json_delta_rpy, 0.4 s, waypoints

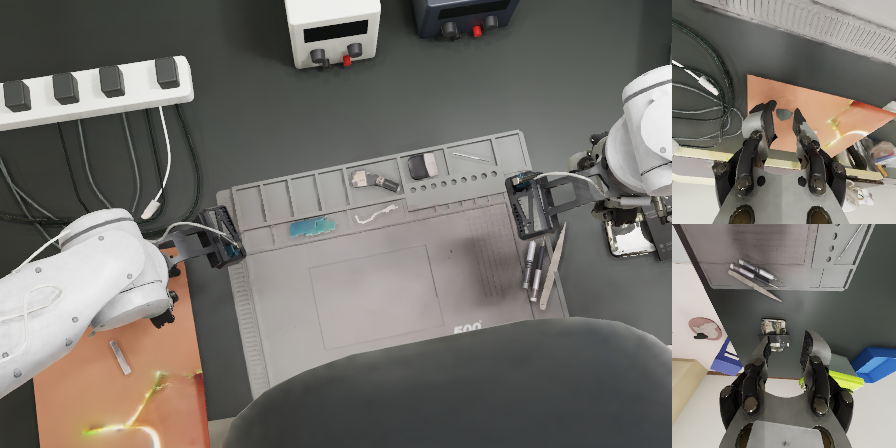R 342 -301 135, -1 0 -100, 100 6 -1, 44. L 317 225 43, 1 2 -100, -96 -28 -2, 21. Camera 190 26 1078, 17 -3 -99, -16 -99 0

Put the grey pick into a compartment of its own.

{"right": {"position": {"x": 0.1, "y": 0.2, "z": 0.1}, "rotation": {"roll": 0.0, "pitch": 0.0, "yaw": -0.1}, "grip": 0.37}, "left": {"position": {"x": 65.1, "y": -86.7, "z": 3.2}, "rotation": {"roll": -0.3, "pitch": -0.3, "yaw": -6.2}, "grip": 0.14}}
